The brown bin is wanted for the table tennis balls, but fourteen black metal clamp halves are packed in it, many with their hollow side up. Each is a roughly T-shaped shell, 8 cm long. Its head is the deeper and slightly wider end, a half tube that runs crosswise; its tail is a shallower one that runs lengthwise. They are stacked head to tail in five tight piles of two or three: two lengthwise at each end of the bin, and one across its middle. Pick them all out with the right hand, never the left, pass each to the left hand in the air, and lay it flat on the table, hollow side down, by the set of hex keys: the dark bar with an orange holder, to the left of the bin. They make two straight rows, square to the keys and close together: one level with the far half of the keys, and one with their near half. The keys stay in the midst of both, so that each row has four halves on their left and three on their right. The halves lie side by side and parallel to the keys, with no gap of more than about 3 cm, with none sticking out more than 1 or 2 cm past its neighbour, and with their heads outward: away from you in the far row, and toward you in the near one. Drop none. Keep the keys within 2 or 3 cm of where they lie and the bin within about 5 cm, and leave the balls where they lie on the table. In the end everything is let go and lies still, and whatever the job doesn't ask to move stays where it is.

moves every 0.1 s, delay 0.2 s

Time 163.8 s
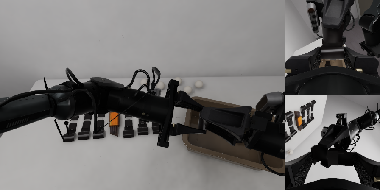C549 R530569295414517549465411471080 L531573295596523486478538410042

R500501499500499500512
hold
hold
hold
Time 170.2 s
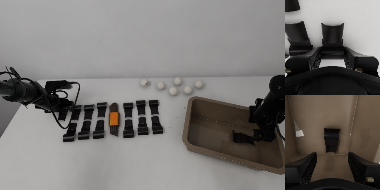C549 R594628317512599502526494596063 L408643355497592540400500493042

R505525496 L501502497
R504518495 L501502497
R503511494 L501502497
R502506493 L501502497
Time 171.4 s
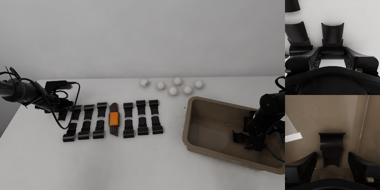C549 R596642317512599503528494596063 L408643355497592540400500493042

R500500499499500500462 L500501500500500500514
R500500499499500500462 L500501500500500500508
R500500499499500500478 L500499503
R500500500500500500488 L499499503
R500500500500500500488 L500499503
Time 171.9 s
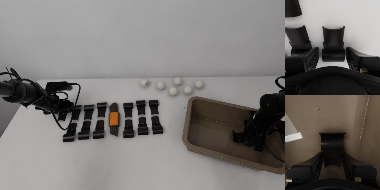C549 R596642316512599503528494596039 L408644354498592538400500494052

R500500500500500500488 L500499503
L500499503
R500496500 L500496502
R499492500 L500494500
R498480500 L501483496
R496469502 L501471491
R492452503 L521459490501496494500
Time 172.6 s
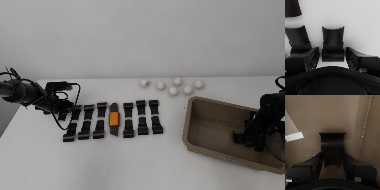C549 R596641315512599501529496596038 L408644354498592538400500493050

R488440503502499502490 L539450493502492488500
R469444495503496511490 L559452497502489481540
R451453486505493519490 L575458498501488477540
R437465482508490526490 L580462497499489475528
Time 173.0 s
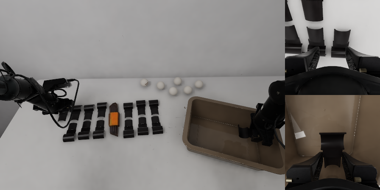C549 R595629315512599501530496595038 L413636349502594535401506489050

R430472480510489529490 L580462494498489474509
R430473482512488531490 L579460491497490473500
R431470484515488531490 L578458488496491473500
R435465488519489530490 L576456484495493474500
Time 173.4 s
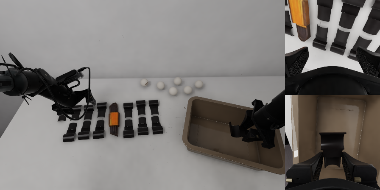C549 R576615308484598508522496598038 L441625345525591531410534474093

R438461490521490529490 L575454481494494474500
R443457492523491528490 L573452477493495474500
R448454493525492527490 L572450474492496474500
R454451494527494525490 L569447471491498474500
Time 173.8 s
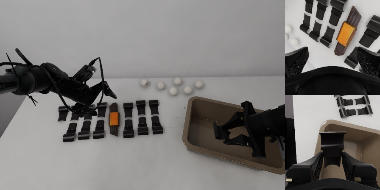C549 R556605303452585521514483598038 L465614339548584527426555462093

R459449494528496524490 L566446468490499475500
R467447495529498523490 L562444464489501475500
R474446496530500523490 L560443461488501475500
R482451497528501520490 L556440457487503475500
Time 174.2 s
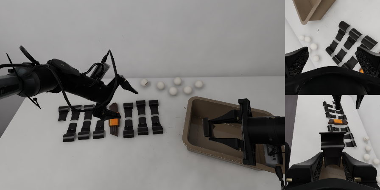C549 R541591300429560537515461591038 L487601329569571517444566450093

R487455496525502517490 L553438454487504476500
R493465497519502512490 L547436450486506476500
R496473498514502509490 L543435448485507476500
R498483499508502505490 L535439451486507479500
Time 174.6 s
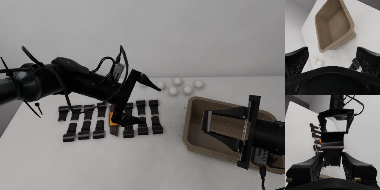C549 R535578298420532551525442577038 L505585315585553504460569439093

R499489500505501503490 L529444455488507481500
R499492501503501502490 L526456465492506485500
R500494501503501502490 L525466472495505488500
R500494501503501501490 L528478481498503492500
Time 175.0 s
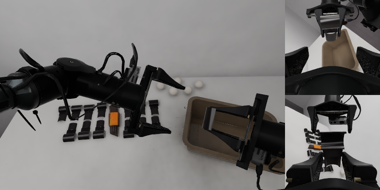C549 R534574298419525554529437572038 L517569300594533490470564429093

R500494501503501501490 L531486487500501494500
R500495501 L529491494502499496500
R501497502 L525495499503498497500
R501498502 L516494502503498498500
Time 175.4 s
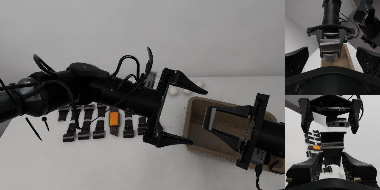C549 R534573298419523554530437571038 L526565292595526483471561427093

L509491503504499498500
L505489503504499498500
L503489502504499497500
L503491502503499498500
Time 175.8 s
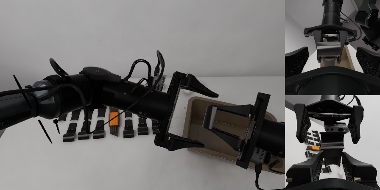C549 R534573298419522555530436571038 L530566292595526484471561426093

L503491502503499498500
L502491501503499498500
L501493501503499498500
L500495500
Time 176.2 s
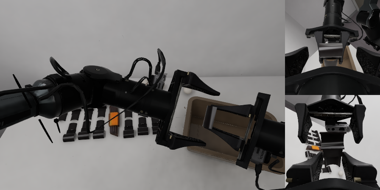C549 R534573298420523555530436571038 L531565292596525485472562427093

L500496499
L500497499
L499498499
hold
